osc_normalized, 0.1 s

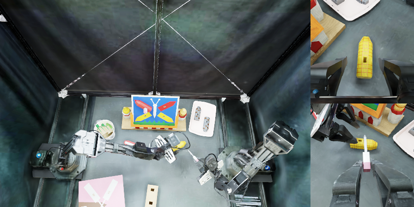R -4 -221 147, 67 53 -52, 63 -77 3, 12. L 88 -117 68, 39 -62 -68, -84 -55 2, 53. Camera -217 18 1244, 43 -2 -90, 2 -100 3

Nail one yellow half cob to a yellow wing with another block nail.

[0.000, 0.000, 0.000, 0.000, 0.000, 0.000, 1.00, 0.000, -0.004, 0.001, 0.000, 0.000, 0.000, -0.55]
